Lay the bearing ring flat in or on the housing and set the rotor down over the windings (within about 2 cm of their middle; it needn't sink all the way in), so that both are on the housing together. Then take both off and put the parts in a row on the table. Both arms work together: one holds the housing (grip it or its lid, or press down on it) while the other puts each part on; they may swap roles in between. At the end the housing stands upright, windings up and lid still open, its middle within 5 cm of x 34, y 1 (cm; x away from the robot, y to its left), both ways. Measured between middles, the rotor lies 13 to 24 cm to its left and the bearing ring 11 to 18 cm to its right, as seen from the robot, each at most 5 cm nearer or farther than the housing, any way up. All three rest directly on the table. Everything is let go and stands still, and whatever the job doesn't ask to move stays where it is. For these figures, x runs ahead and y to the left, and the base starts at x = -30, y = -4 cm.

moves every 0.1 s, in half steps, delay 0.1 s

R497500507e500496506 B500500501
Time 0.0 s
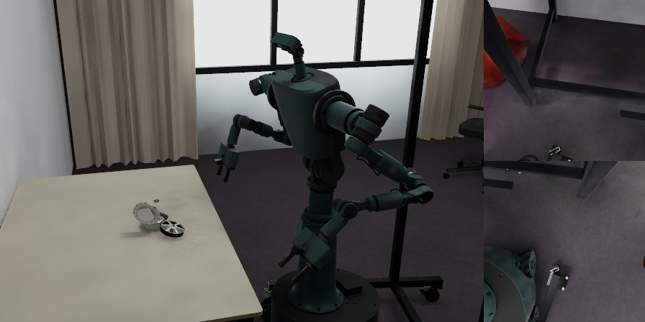C520 R472724803474596488465502594086e547687849 L532727603428563470462500592086e651676655 E500553

R493502534506502502500e502486531 L500504504
R485498563510506506500e503472557 L500504504
R477494588511506509500e503454581
R468484604514504512500e500436600
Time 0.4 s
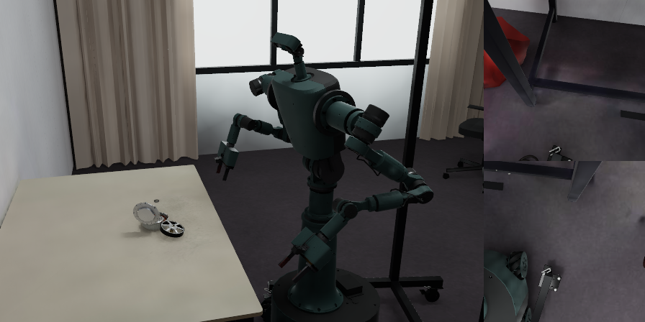C520 R470724811470595492466497594086e546683856 L532727603428563470462500592086e651676655 E500553

R461472611517504516500e492420609
R453458615517500518500e483400616
R447442604517494518500e473384614
R440430583517488518500e457370605
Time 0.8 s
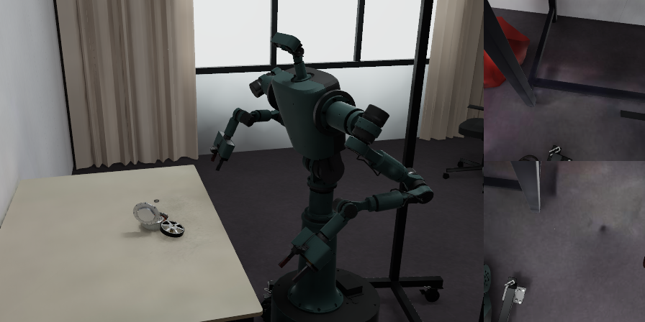C520 R461717833459591503469483593086e544666878 L532727603428563470462500592086e651676655 E500553

R436422560514484519500e446360595
R436420530510478517500e436354577
R440422499507474514500e424356558
R448430474503472510500e418368538
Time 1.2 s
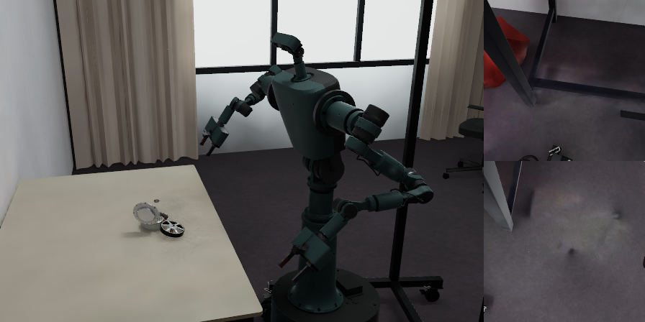C520 R448701843447585504460471587086e533638896 L532727604428563470462500592086e651676655 E500553

R457440452502470505500e414376521
R469452438499470502500e411392507
R480464433497472501500e422408496
R490476440496476498500e433428490
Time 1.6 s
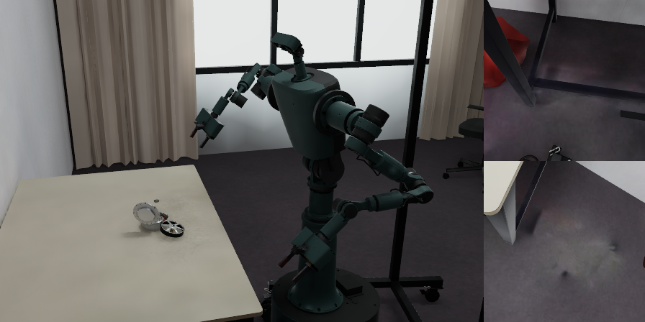C520 R440690834444582494446469578086e518616901 L532727604428563470462500592086e651676655 E500553

R496484451499482497500e446450489
R500492470499490497500e464472492
R499496487e484488496
R499500497
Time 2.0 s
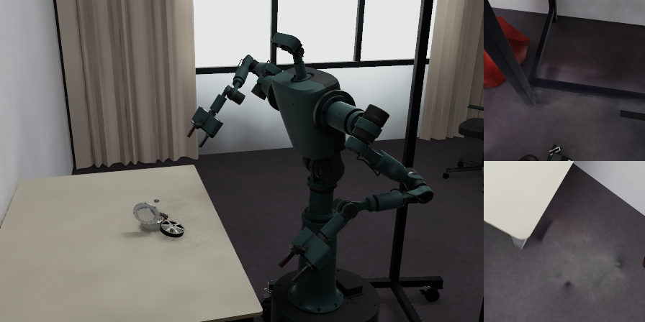C520 R439686824446583485436471571086e507605899 L532727603428563470462500592086e651676655 E500553

hold
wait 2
L504500495e504498495
L511500485496504498500e514492482
L520500472490506498500e527484461
